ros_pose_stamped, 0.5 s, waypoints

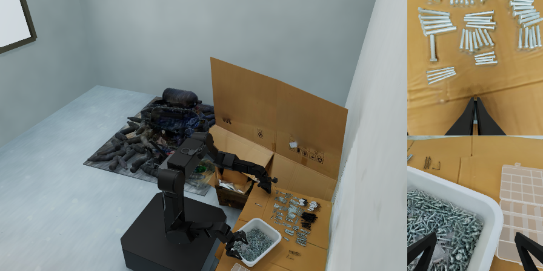R 442 -229 104, 77 1 -63, -1 -100 -3, 99. L 449 351 22, 52 -11 -84, -21 -98 0, 4. Camera 663 -1256 1546, -34 76 -56, 91 41 0
right_pose: {position: {x: 0.4418, y: -0.2289, z: 0.1036}, orientation: {x: -0.904, y: 0.008, z: -0.428, w: 0.010}}
right_gripper: {position: 0.0992}
left_pose: {position: {x: 0.4491, y: 0.3512, z: 0.0224}, orientation: {x: 0.955, y: -0.100, z: 0.277, w: 0.030}}
left_gripper: {position: 0.0037}

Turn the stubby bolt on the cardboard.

left_pose: {position: {x: 0.4495, y: 0.3508, z: 0.0170}, orientation: {x: 0.956, y: -0.100, z: 0.274, w: 0.030}}
left_gripper: {position: 0.0000}
